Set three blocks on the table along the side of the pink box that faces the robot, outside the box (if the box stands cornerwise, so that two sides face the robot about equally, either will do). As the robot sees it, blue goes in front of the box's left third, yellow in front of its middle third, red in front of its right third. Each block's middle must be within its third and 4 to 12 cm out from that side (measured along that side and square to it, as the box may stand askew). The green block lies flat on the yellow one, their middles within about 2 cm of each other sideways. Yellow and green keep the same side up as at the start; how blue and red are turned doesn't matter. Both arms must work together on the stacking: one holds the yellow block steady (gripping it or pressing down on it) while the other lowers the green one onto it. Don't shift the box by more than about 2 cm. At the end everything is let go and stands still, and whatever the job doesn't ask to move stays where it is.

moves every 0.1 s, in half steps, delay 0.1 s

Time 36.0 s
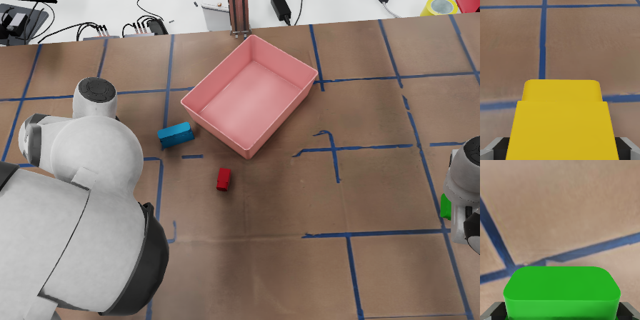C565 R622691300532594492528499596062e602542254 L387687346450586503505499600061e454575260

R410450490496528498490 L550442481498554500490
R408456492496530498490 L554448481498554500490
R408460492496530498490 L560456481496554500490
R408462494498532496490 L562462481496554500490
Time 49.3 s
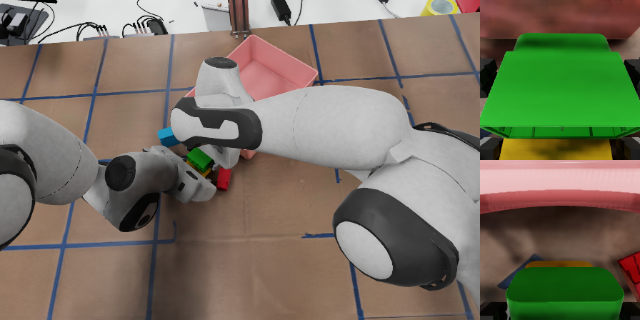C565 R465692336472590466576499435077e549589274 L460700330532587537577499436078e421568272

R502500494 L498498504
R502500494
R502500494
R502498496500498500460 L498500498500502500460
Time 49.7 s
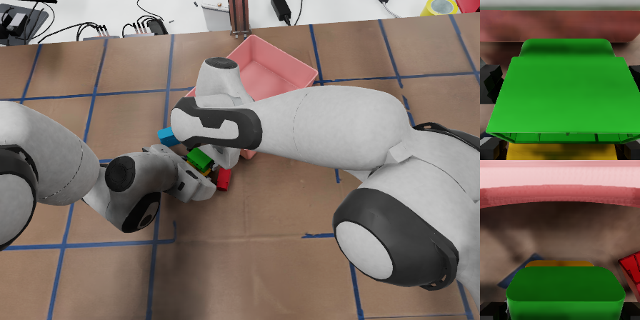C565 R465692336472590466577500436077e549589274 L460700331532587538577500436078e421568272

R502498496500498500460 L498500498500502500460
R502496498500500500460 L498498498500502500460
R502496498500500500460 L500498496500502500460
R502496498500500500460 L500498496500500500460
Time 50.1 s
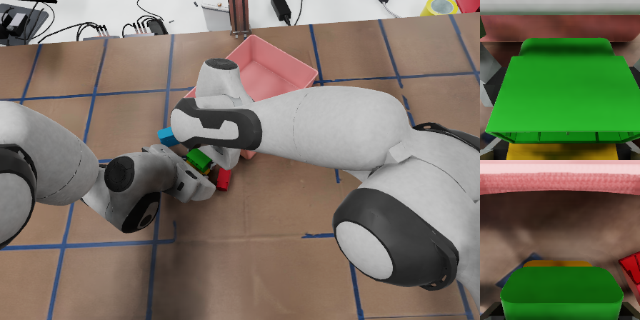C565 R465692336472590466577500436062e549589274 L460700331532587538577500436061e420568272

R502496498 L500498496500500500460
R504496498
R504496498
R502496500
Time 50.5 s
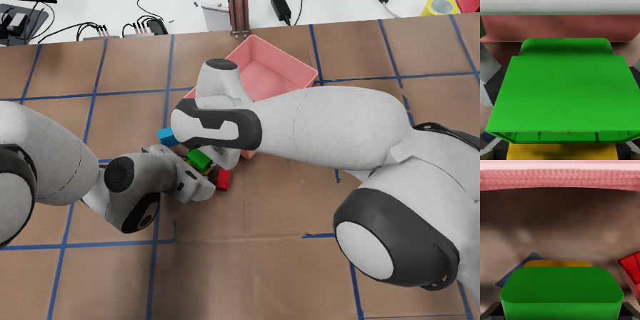C565 R465692336472590466577500436062e549589274 L460700331532587538577500436061e420568272

hold
hold
hold
hold
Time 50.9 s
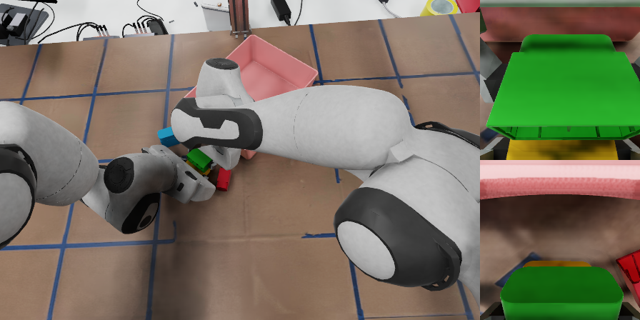C565 R465692336472590466577500436062e550588274 L460700331532587538577500436061e420568272

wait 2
R500496500
R500490500
R498486498504500496490
R496484496508500492490
R492488494512500488490
R490494492516500484490
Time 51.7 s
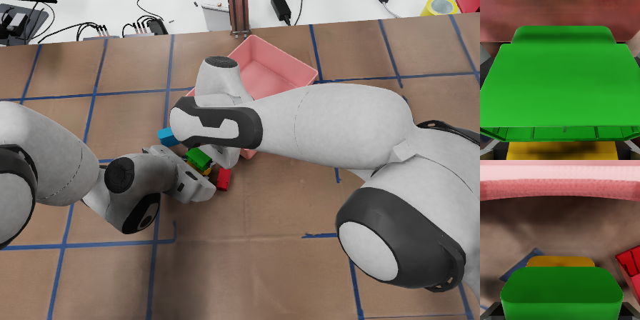C565 R465690336472590467577501436062e549587274 L460700331532587538577500436061e421568272

R492502494514502484490
R496508498510502486490
R502514502508502488490
R508516508506502490490
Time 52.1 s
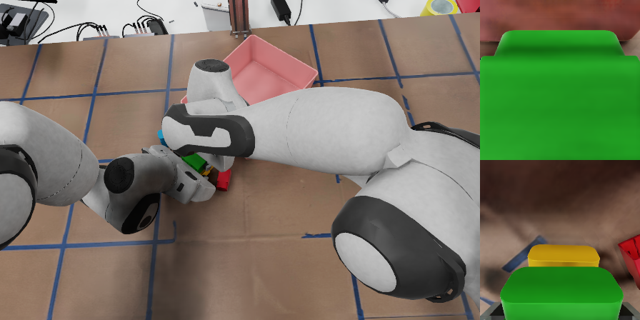C565 R463689334474592470578501437062e548585272 L460700331532587538577500436061e421568272

R508518508506502490490
R506518508506502490490
R502520508506502492490
R500520508506502492490
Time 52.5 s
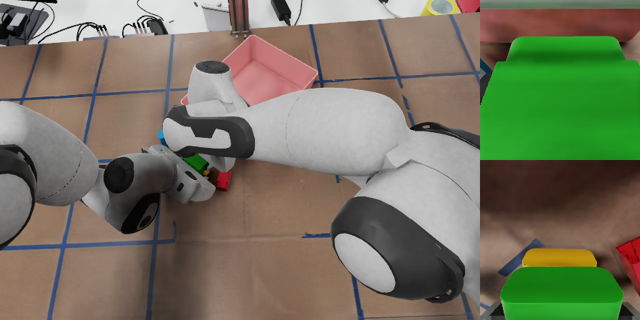C565 R463690334475592470577501437062e548585272 L460700331532587539577500436061e421568272

R500520508506502492490
R500518508506502492490
R500518510506502492490
R500516510506502492490
R500516510506502492490
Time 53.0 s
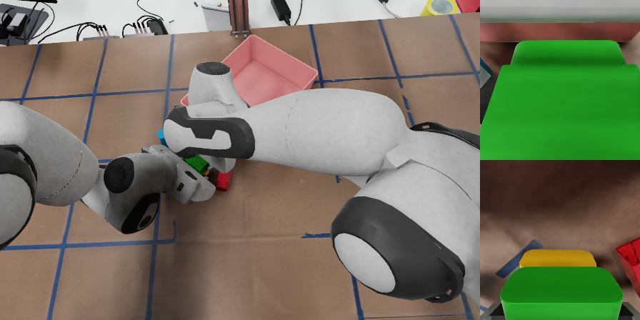C565 R464691334475592471577501437062e547585272 L460699331532587539577500436061e421568272

R496514508504502494490
R494512506
R494508506
R496504508
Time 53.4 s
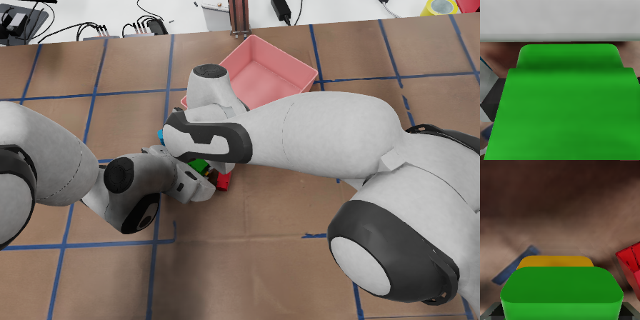C565 R464692334478594472577500436062e547586271 L460700331532587538577500436061e421568272

R498504508
R500504506
R500504502
hold
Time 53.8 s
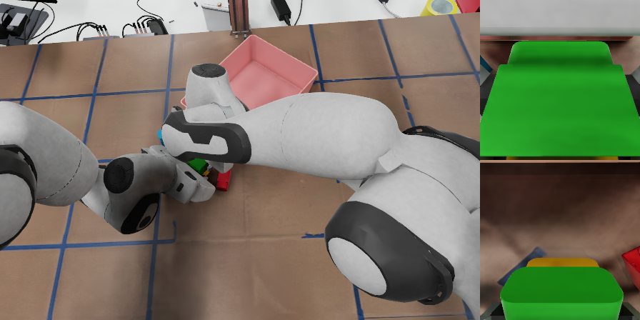C565 R463692335477594473577500436062e546587272 L460700331532587538577500436061e421568272

R502504498
R502502496
R502502496
R502498496500500498517 L502496502
R502494496500500498517 L502492502
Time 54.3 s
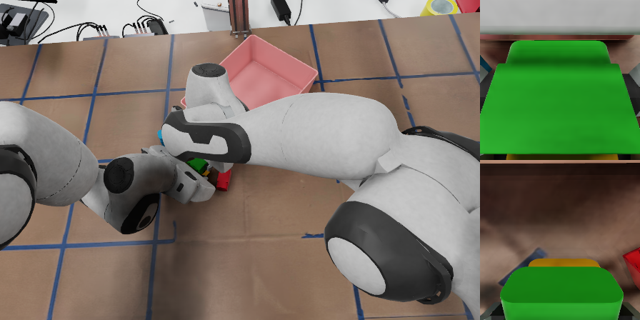C565 R463692335477594473577500436062e546587272 L460700330532587538577500436061e421568272

R506480494500500500516 L502492502500500500518
R506466492 L502494502500500500518
R506440492 L492488488498500500518
R506416492 L482480476
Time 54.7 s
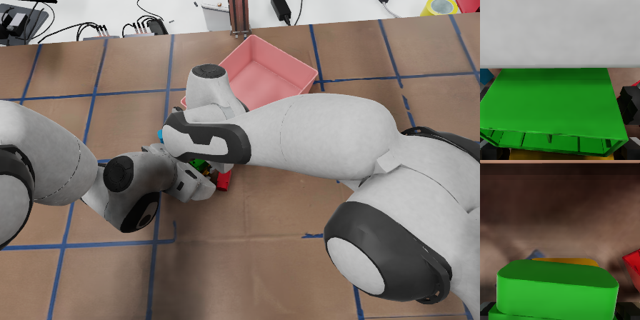C565 R463693335478594473577500436077e546587272 L461698331532586539576501436077e421566271

R504400494 L473462465
R504394492 L465446459
R508404488 L463436461
R510414486 L465432465
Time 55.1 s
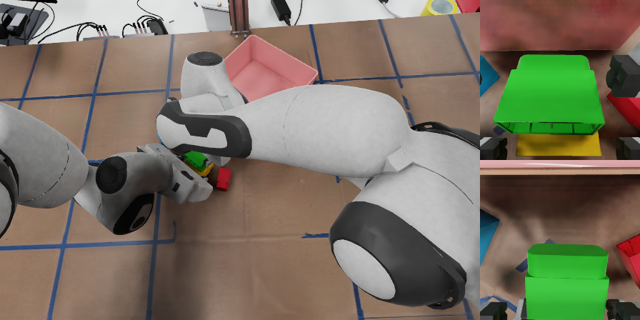C565 R462683337477594474577501436077e547583271 L459693329533586539576501435078e419562268

R512430484 L469440465
R514442482 L473448465
R516456480 L477464470
R516464480 L481474472
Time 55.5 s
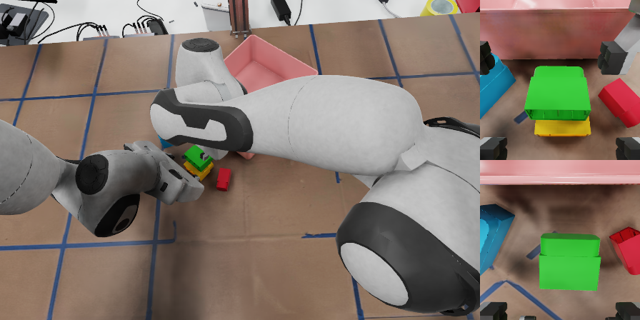C565 R461676337477594474577501436077e547580270 L455684326533586540576501435078e415554263

R516470480 L484484476
R516472482 L488494482
R516472482 L490500486
R516470482 L492502490
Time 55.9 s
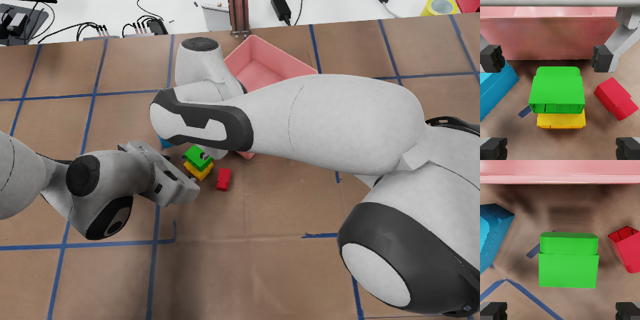C565 R461676337477594474577501436077e548579269 L454681324532586539576501435078e414551260

R514472482 L492504492
R512480484 L494504492
R508490484 L494504494
R504500488 L496502496
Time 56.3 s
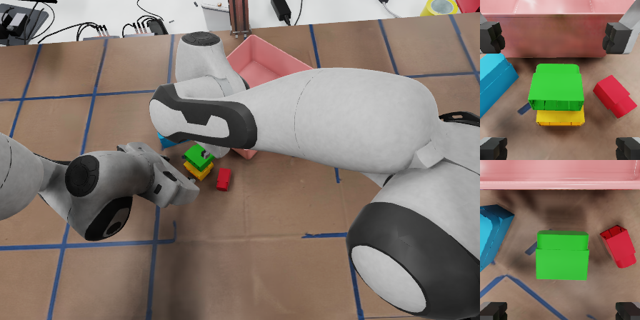C565 R463672336478594474577501436077e549576268 L454681323532587538577500436078e413551260

R500508492
R496508498
R494506502
R494502506
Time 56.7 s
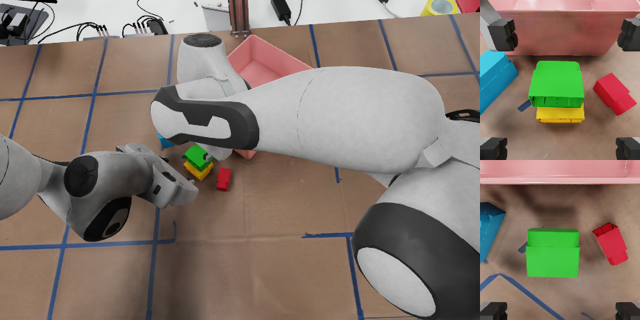C565 R464672334478594473577499436077e549574268 L453681323532587538577499436078e412550259

R494502506
R494502506
R494502506
R494502506
R494504506
R494504506
R494504506
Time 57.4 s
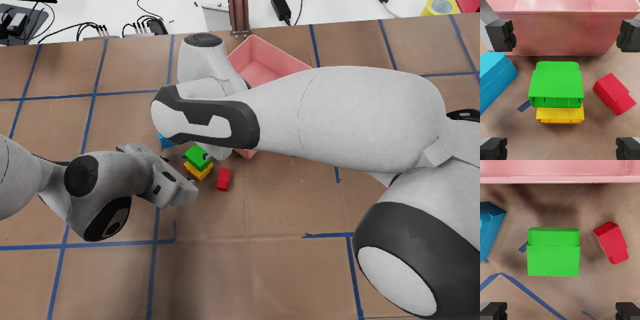C565 R464672334478594473576500435077e550574268 L453681323532587538577500436078e412550259

R496504506
R496504504
R498504502
R498504502
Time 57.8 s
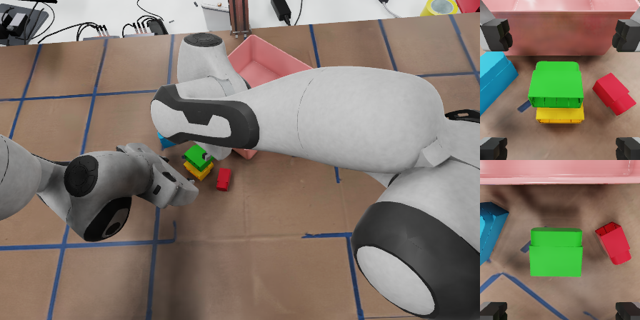C565 R464672335477594473576500435077e549574268 L453681323532587538576500436078e412550259

hold
hold
hold
hold
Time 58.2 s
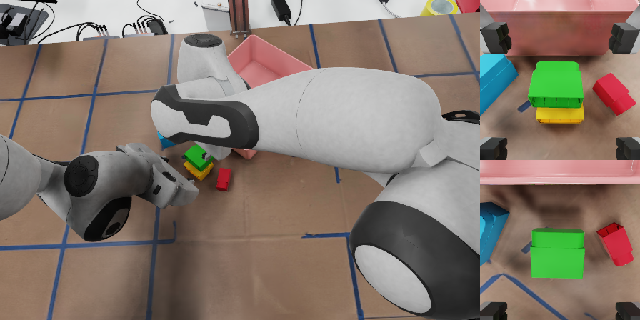C565 R463673335477594473577500436077e549575269 L453681323532587538576500436078e413551260

hold
R500520506494500504500 L506528510502500498500
R498542514488500508500 L514554522504500496500
R498548518488502508500 L516566526504500496500
R500560518486502508500 L523574536506500494500
R498558512486502508500 L527574541508498494500
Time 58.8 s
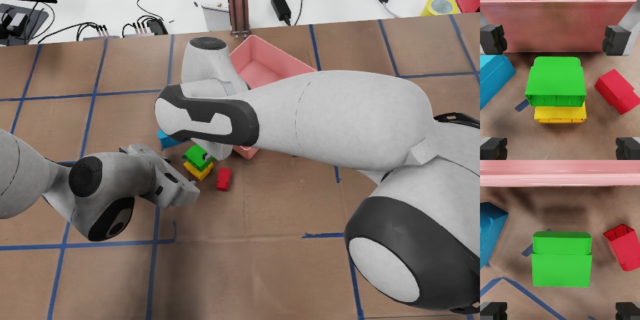C565 R463677337474592471576501435077e549579270 L454685323532587537576500435078e414554262

R494542506488500506500 L525558538508498494500
R494534502492498504500 L523552536506498496500
R494528500494498502500 L519546532506498496500
R496524498 L515542532506498496500
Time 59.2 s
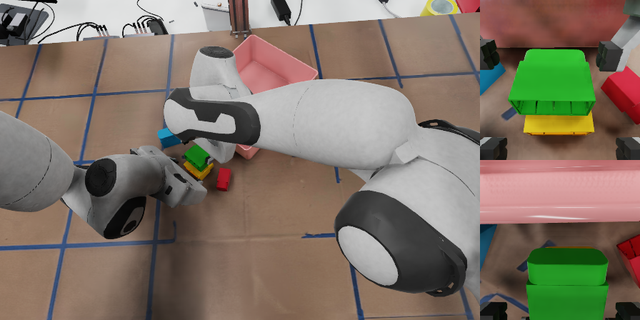C565 R463685338471590468575501434077e549586273 L457692326533586538576499435078e416561268

R498522498 L513538528506498496500
R500520496 L512536522506498498500
R502518494 L512532518506498498500
R502516492 L510530514506498498500e504536522
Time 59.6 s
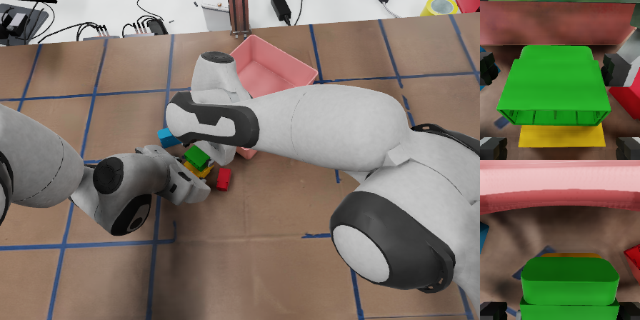C565 R463689338471590467576500435077e549589274 L458696329533586538576499435078e417564270

R504514492 L510528512506498496500e502536522
R504512494 L510526510506498496500
R502508496 L508522510506498494500
R502504496 L506516512504498496500
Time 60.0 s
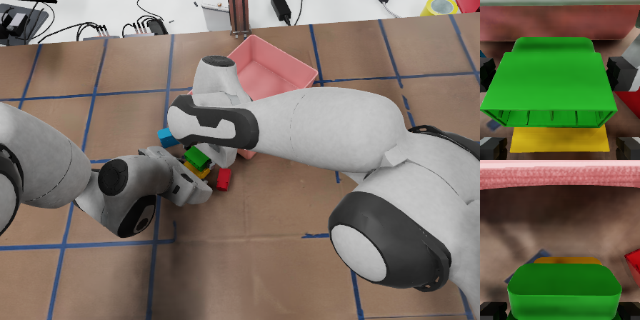C565 R463691337472590466576499435077e548591274 L459698329533586538576500435078e418566271

L506514512504498496500
L506512512504498496500
L506510512504498496500
L506510508504498496500
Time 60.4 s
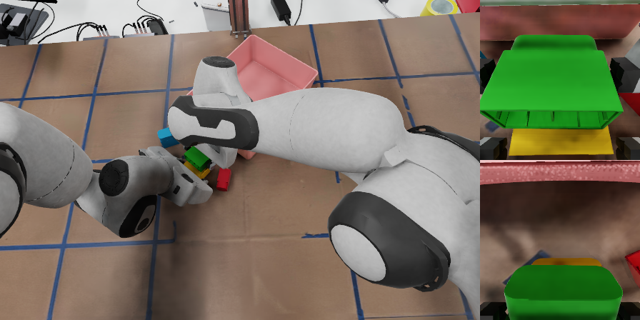C565 R463692337471590466576499435077e548591274 L459699329533586539576500435078e418567272

R502500498500500500460 L504510506502498496460
R502500498500500500460 L502506502502498498460
R502500498500500500460 L500502502502500498460
R502500496500500500460 L500502500500500500460
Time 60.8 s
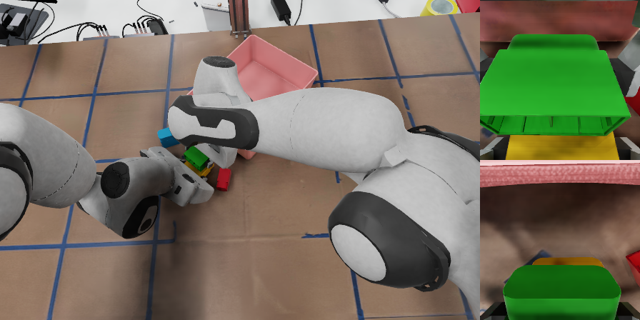C565 R463692337471589466576500435062e548591274 L459700330534585540576500435061e418569273

R502502496500500500460 L500502500500500500460
R502502496 L500502500500500500460
R502502496
R502502496
R502502496
R502502496
R502502496
R502500496
R502500496
R502500496
R502502496
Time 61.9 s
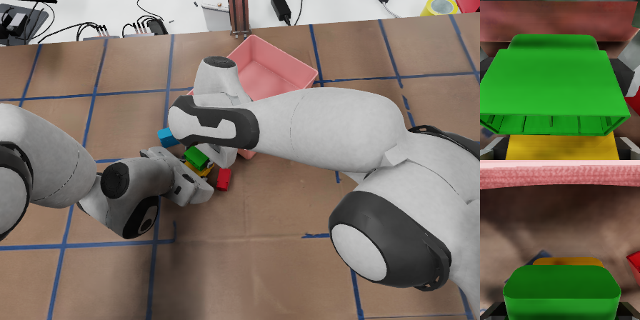C565 R463692337471589466576500435062e549591274 L459700330534585541576500435061e418569273

R502502496
R502492498
R500484498
R498478496504500494490
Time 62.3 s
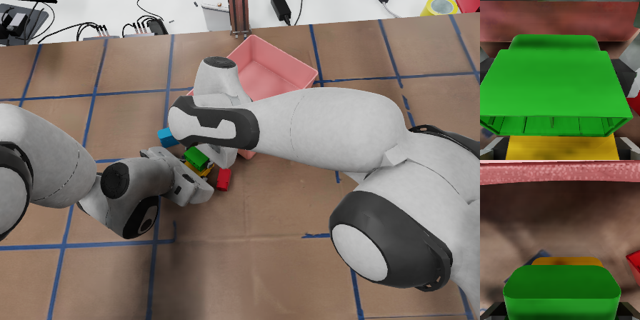C565 R463692337471589466576500435062e549590274 L459700330534585541576500435061e418570273

R498474494508498492490
R496474488512498488490
R498476484516498484490
R502482490514500484490
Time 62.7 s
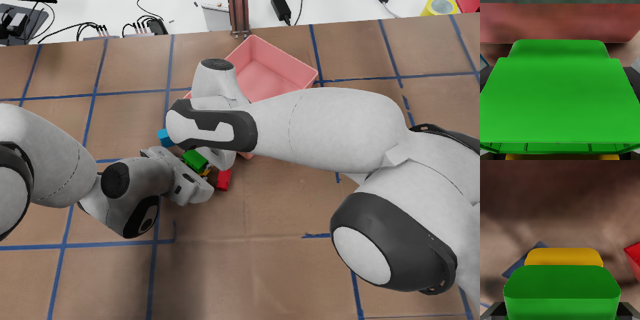C565 R462691335472590467577501436062e548588273 L459700331535584541576500435061e418570273

R504488496512502486490
R508494506508502488490
R508498508506502490490
R506502508506502492490
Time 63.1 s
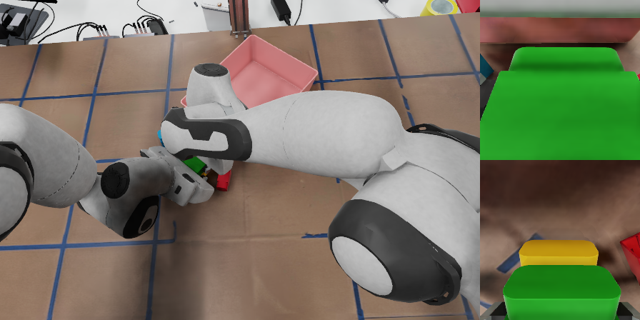C565 R462691332474592470577501436062e547586272 L459700331535584541576500435061e418570273

R504502510506502492490
R504504510506502492490
R504506510506502492490
R504506510506502492490
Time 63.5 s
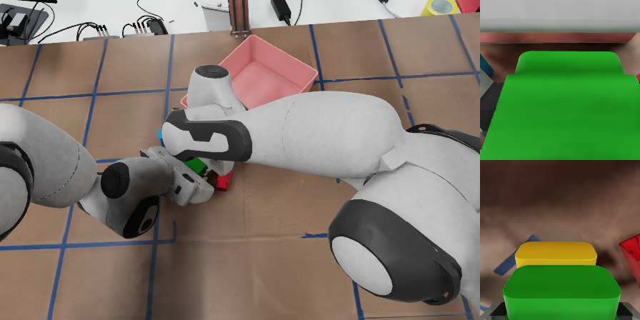C565 R462691332474592470577501436062e547586272 L460700331535584541576500435061e418570273

R504506510506502492490
R504506510506502492490
R504506510506502492490
R504506510506502492490
R504506510506502492490
R504506510506502492490
R504506510506502492490
R504506510506502492490
R504506510506502492490
R504504510506502492517 L498500498
R502502510506502492517 L498498498
R506488508506502492516 L498498498498500502518
R506470506506502492500 L498498498498500502518
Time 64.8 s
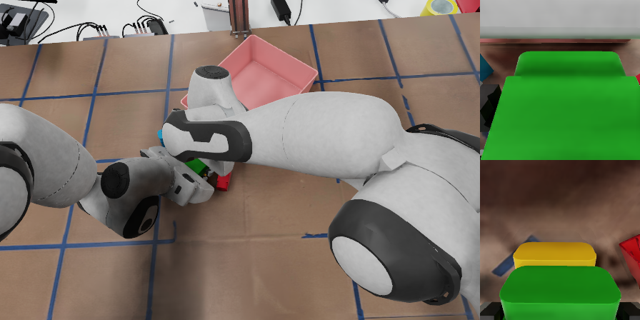C565 R463692332474592470577501436078e547585271 L460700331535584541576500435061e418570274

R504444508506502492500 L490486484498500502518
R504420508506502492500 L480470474
R500410510504502492500 L471446465
R498408510502502492500 L463424459
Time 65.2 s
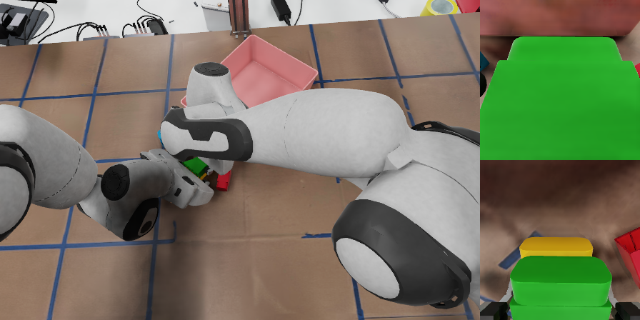C565 R462687332474592472577502436076e547583271 L459701329534585540576499435079e418569273

R500418506502502490500 L461410459
R504428504500502490500 L463402461e455408441
R506444502500502490500 L469406461e455414441
R508454502500502490500 L471414459
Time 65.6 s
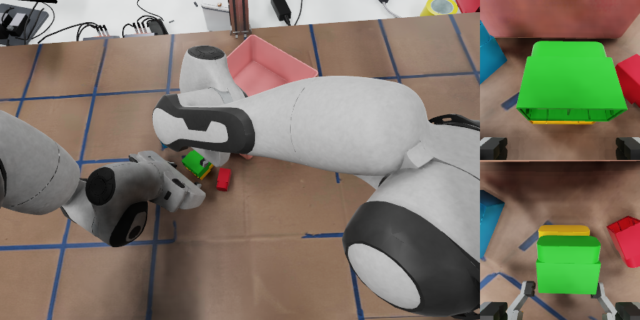C565 R461677333474592472577503436076e548577269 L454694325534585540577499436078e414563270

R508466502500502490500 L473430463
R508474502500502490500 L479442468
R508480502500502490500 L486450474
R508482504500502490500 L490460480
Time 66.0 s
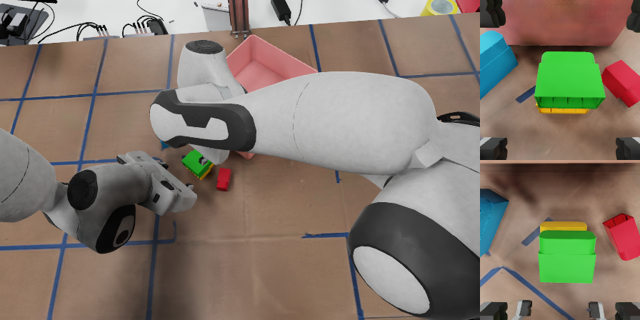C565 R461674333474592472577503436076e549575268 L451688322534585541577500437078e410557266

R508482504500502490500 L494466484
R506484506502502492500 L494470488
R502486506 L496472488
R498494506 L496472490
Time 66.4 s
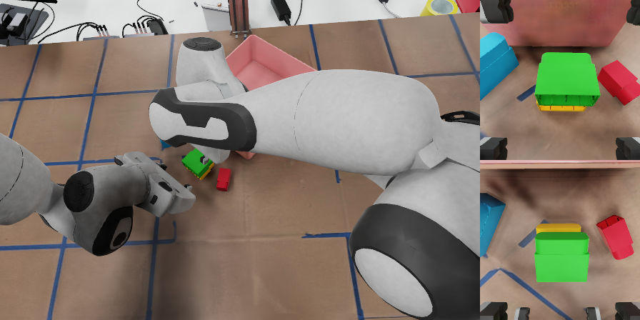C565 R462672333477593472576500435076e549574268 L451687321534585541577500437078e410556264

R498500504 L496472490
R498504504 L494474492
R498506504 L496478494
R496504504 L498486496
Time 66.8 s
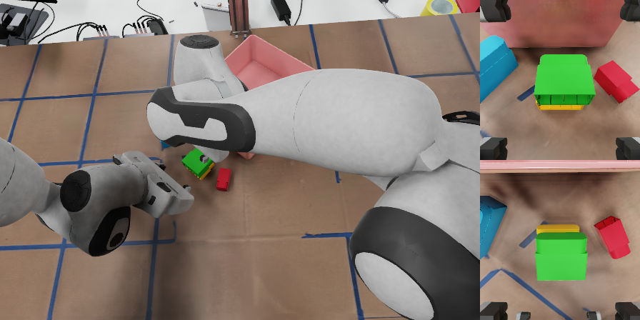C565 R463671333478594473576499435076e549574267 L450684320534585540576500435078e409554263

R496504502 L500494498
R496504502
R496504502 L504506502
R496504502 L504506502
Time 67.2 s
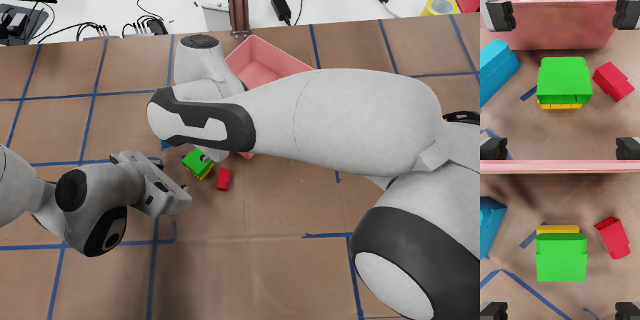C565 R463671333478594473576499435076e549574267 L450683319534585540576501435078e409552261

R496504502 L502506504
R496504502 L502506504
R498504500 L502506504
L502506504
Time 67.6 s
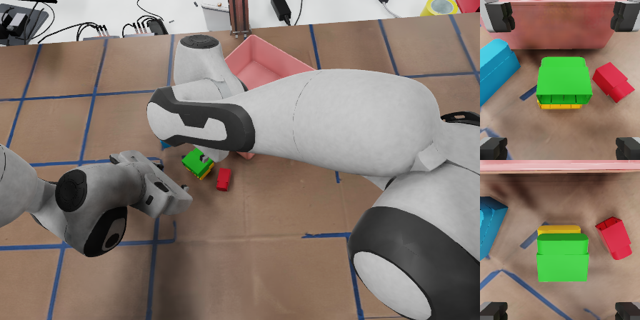C565 R462672333478594473576500435076e548574267 L450683319534585540576500435078e409552261

L502506504
L502506504
L502504504
L502502506
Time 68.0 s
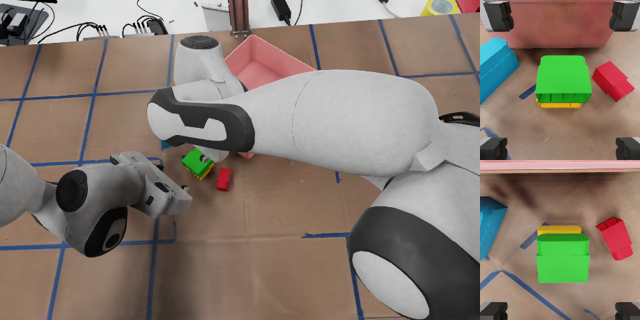C565 R462672333478594473576500435076e548575267 L450683319534585540576500436078e409552261

L502500504
hold
hold
hold
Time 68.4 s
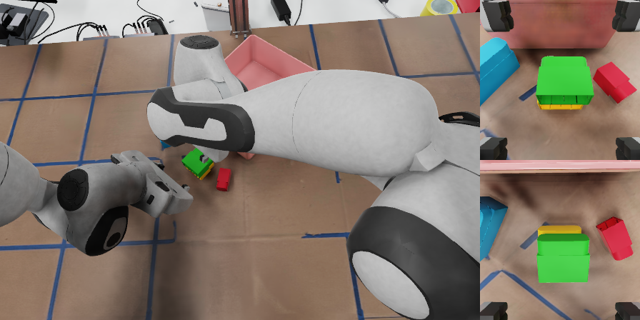C565 R462672333478594473576500435076e548575267 L450683319534585540576500436078e409552262

hold
hold
hold
hold
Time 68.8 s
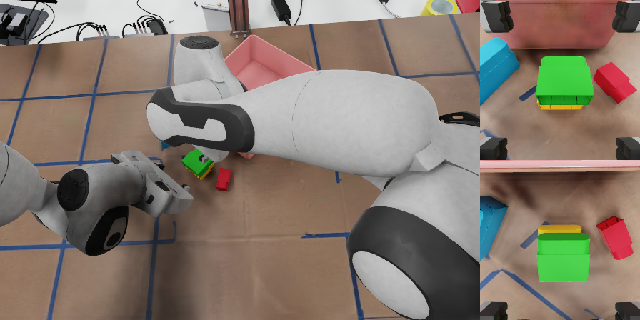C565 R462672333478594473576500435076e548575267 L450683319534585540576500436078e409552262

hold
hold
hold
hold
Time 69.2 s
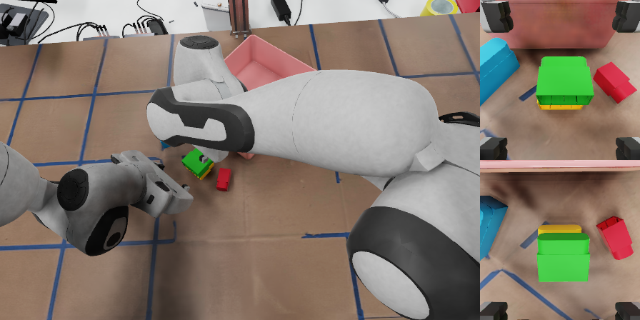C565 R462672333478594473576500435076e548575267 L450683319534585540576500436078e409552262

hold
hold
hold
hold
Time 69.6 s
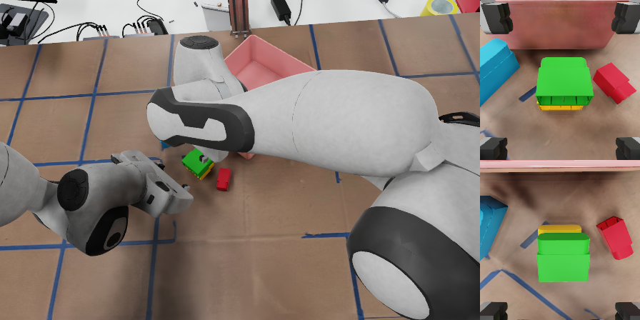C565 R462672333478594473576500435076e548575267 L450683320534585540576500435078e409552262

done
